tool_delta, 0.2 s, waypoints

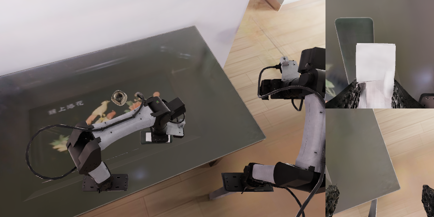R 394 622 400, -1 88 48, 100 1 1, 94. L -26 809 296, -1 100 0, 5 0 -100, 36. Camera 932, -2 88 47, 100 2 0

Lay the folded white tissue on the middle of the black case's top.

R500500500 L495491512500499500494
